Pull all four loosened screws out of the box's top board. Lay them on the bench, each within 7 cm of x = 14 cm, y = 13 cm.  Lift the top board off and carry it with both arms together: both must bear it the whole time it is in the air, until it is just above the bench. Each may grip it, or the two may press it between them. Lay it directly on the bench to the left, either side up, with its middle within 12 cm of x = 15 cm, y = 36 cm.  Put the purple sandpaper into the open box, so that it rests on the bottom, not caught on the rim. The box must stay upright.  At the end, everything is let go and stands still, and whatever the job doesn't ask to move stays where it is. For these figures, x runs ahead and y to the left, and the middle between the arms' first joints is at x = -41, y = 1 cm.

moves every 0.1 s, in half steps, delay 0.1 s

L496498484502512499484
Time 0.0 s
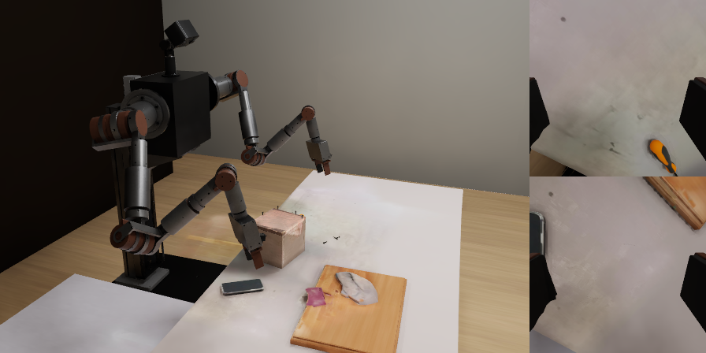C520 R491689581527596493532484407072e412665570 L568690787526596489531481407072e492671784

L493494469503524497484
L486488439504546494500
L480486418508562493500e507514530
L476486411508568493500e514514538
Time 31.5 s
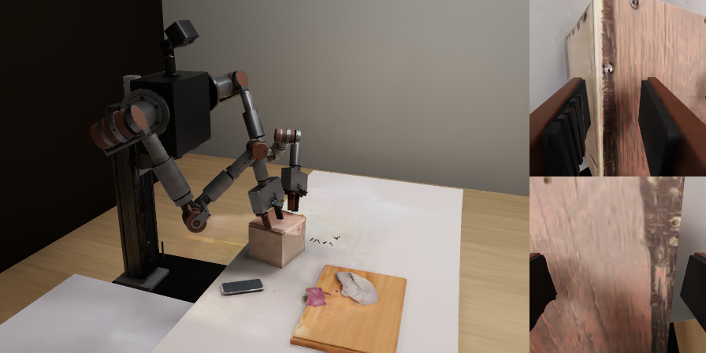C520 R508693659524597495443510418072e438669630 L526693687492586449450452428026e508666788

R499504498500502500500e503500484 L499504498e521492511
R499504498 L499504498e526490514
R497504499 L501506502
L500506500
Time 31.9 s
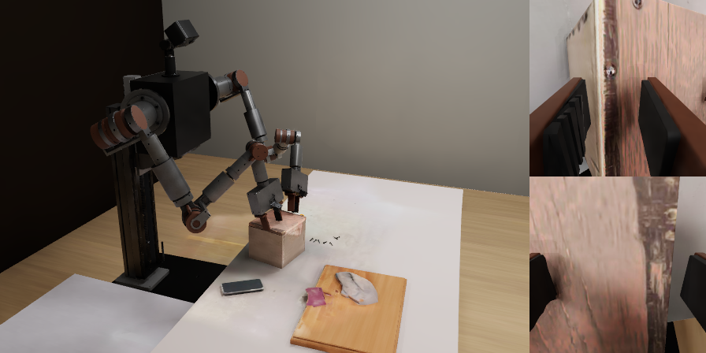C520 R507694658524597494442509419072e438669628 L527693686492586449449452428026e511666790

R500502500 L499506498
R500504500 L500504500
L498504501e516492509
R500502500 L500506500e519492510
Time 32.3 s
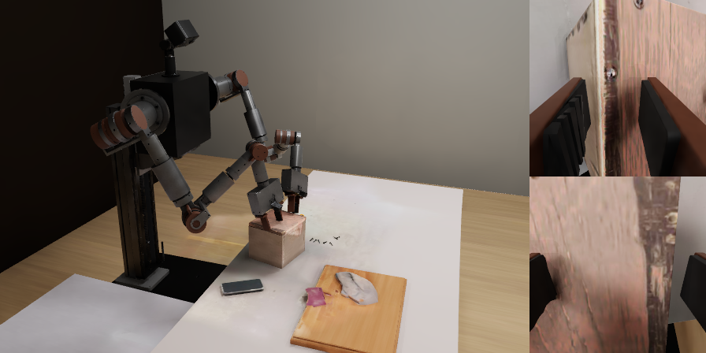C520 R507694658524597494442509419072e438669628 L526694686492585449450452428026e511665790

R500504500 L503506501
L500504500
R500502500e502498489 L498502501
R500504500e502498489 L500504500
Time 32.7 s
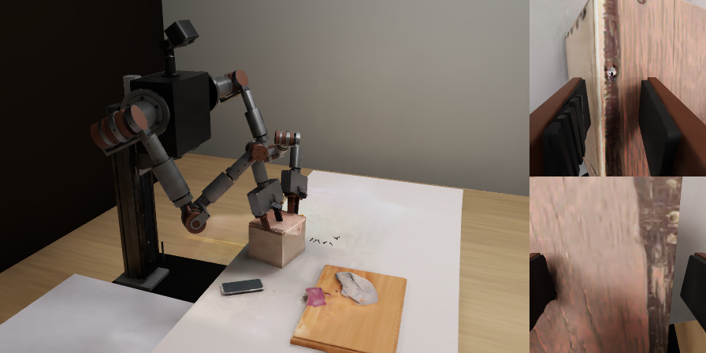C520 R507695658524597494442509419072e438670628 L526695686492585449449452428026e513665791

R502504499 L500506500
R500500500 L500500500
R500500500 L500500500
hold
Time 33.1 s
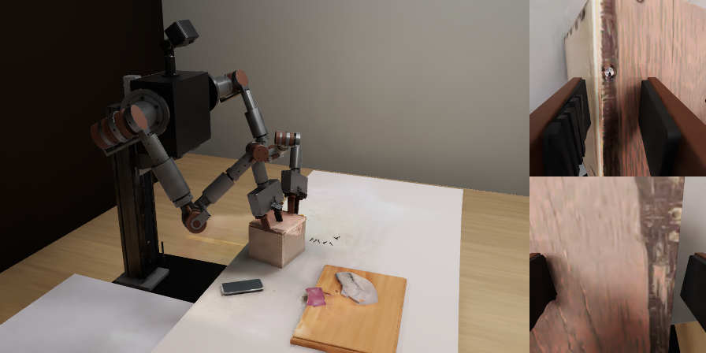C520 R507695659524597494443509419072e438669627 L526695686492585448449452428026e513665791

hold
R501498504
R504496505 L499502498
R505496507 L497502497
R505496509 L496500495
R508498510 L495500493
R507500508 L495500491e511492500
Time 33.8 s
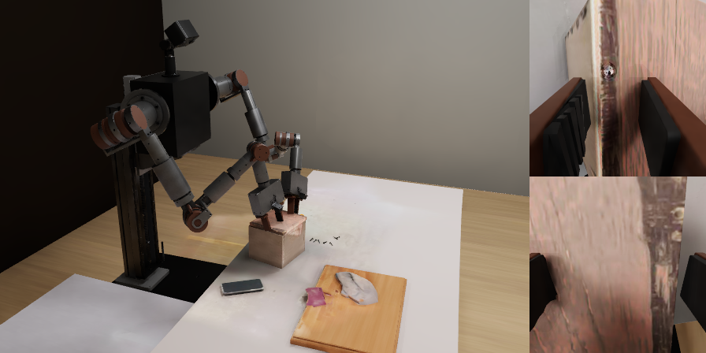C520 R508695659524597494442509419072e439669628 L526696686493586449449453428026e513665791

R502500506 L493498494e513492501
R502500506 L497500497
R505496507 L493494494
R505492507 L493490494
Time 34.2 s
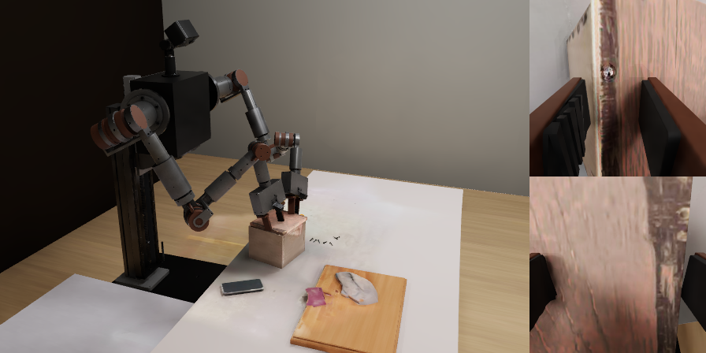C520 R509695659523597493442508419072e440668628 L527696685494586450449454427026e515663791

R502484506e514490493 L496484495
R500478504e518488491 L497478497
R503474503 L497476499
R503476503 L497476497e517486500
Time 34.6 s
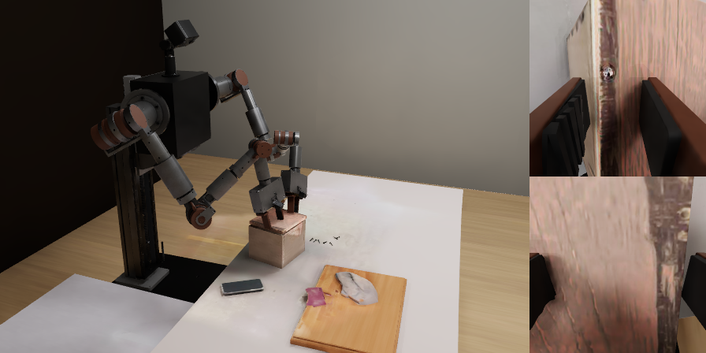C520 R508693660522597492442507419073e442667627 L526694685494587451449455427027e515663790

R503486503 L497486497e515490501
R501494504 L497494499
R501498504 L497498499
R501498504
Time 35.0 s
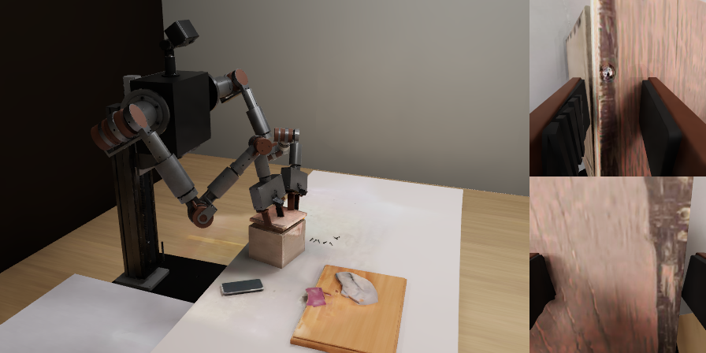C520 R508691660522597492442507419073e443666628 L526692685494587451449455427027e517661791

R501498504 L497498497
R501498504 L497498497
R501498504
R501498504 L497498499
R507496512503500497500 L505498507
R513496519505502496500 L511498513
R528494535512504493500 L526498529498502501500
R539490547517504489500 L539498543498504501500
R549488563520506484500 L554498559501504502500
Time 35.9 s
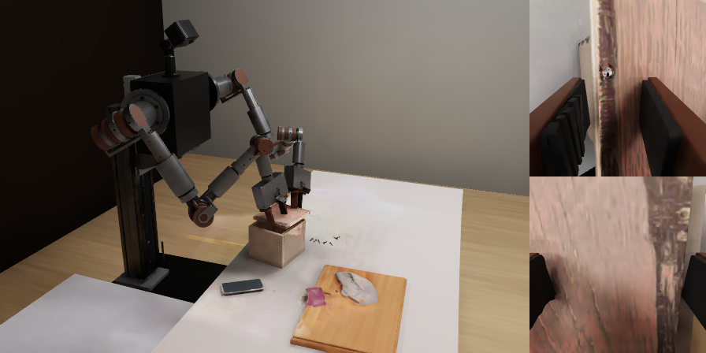C520 R513690664526597497441514420073e443665630 L531691690493586450448454428027e520661795

R557488575523508483500 L563498566501506502500
R559486578525508482500e506492523 L569498571500506500500
R559486578523508483500e508492516 L569496571500506500500
R560486576523508481500 L567496571501506502500e517492547
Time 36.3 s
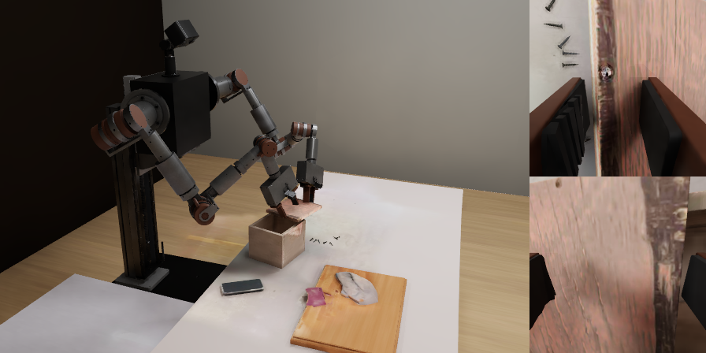C520 R525688679538592511441533427073e443665636 L545691704491587451444455431027e526659806

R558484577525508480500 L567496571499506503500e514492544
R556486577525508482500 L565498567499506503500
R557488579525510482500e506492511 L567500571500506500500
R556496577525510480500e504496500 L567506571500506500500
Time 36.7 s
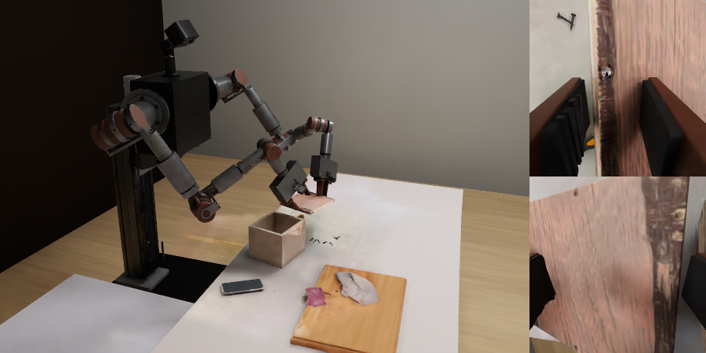C520 R538685696553582524443555438073e442664642 L558690719487586451440453435027e530656816

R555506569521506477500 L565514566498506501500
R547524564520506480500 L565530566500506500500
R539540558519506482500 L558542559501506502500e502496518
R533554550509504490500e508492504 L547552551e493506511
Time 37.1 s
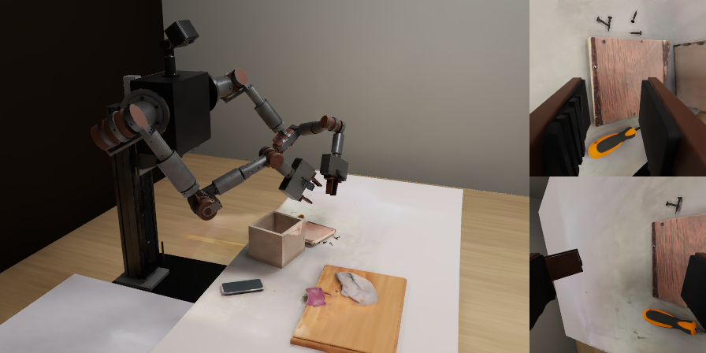C520 R551686710568566533452574453072e442663645 L570695732483585451436453439026e533653824

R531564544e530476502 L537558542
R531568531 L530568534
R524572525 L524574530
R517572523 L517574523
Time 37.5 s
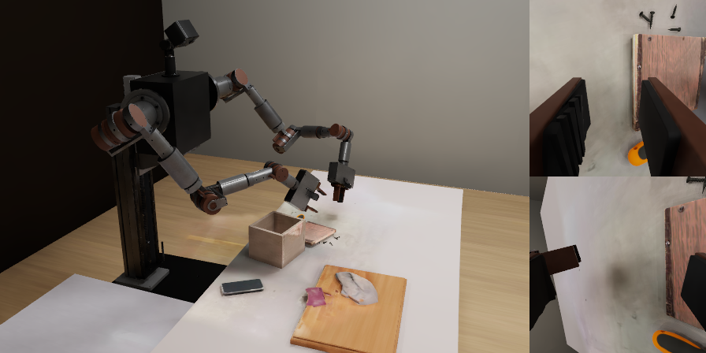C520 R557700719570563534453576455072e444660647 L579707740483585451436452440026e533653825

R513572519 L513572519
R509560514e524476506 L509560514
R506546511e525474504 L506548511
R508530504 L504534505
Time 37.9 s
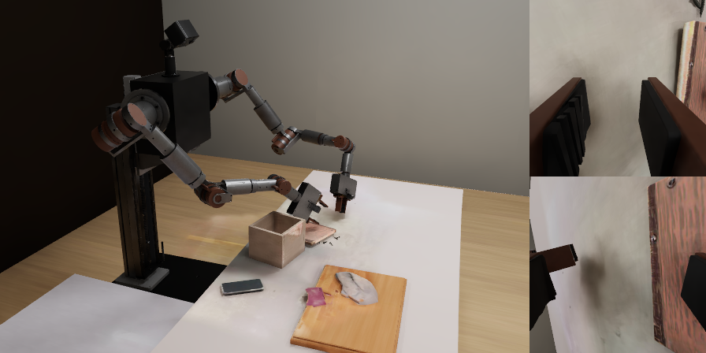C520 R560714722569564534452576455072e448656651 L582721744483586451436453439026e531655825

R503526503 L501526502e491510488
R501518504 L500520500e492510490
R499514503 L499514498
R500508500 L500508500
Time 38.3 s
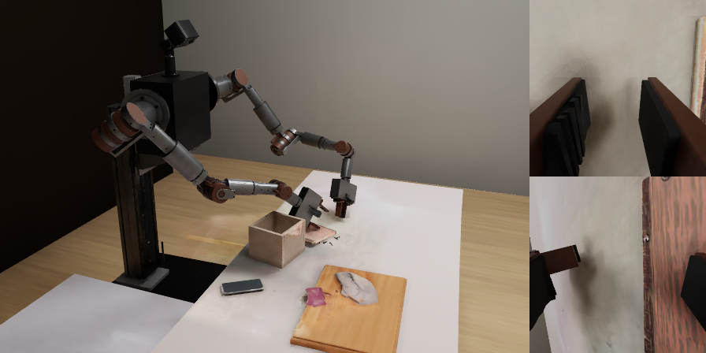C520 R561719723570563534453576455072e450654652 L582726744483585451437452439026e530656823

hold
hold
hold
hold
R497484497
